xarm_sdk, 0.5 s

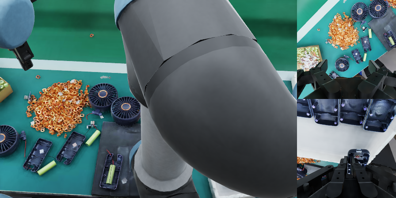R 213 -347 84, -18 59 -79, -92 -39 -8, 6. L 333 194 302, -1 0 -100, -67 -75 1, 85. Camera -114 -116 838, 54 3 -84, 5 -100 0
right.set_servo_cartesian([212.9, -346.8, 84.0, -174.0, 37.6, -63.0])
right.set_gripper_position(64)
left.set_servo_cartesian([333.1, 194.5, 302.2, 179.4, 0.6, -41.8])
left.set_gripper_position(849)

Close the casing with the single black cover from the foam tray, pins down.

right.set_servo_cartesian([245.4, -293.8, 96.0, -146.9, 36.4, -22.0])
right.set_gripper_position(0)
left.set_servo_cartesian([333.3, 194.6, 302.3, 179.4, 0.7, -41.8])
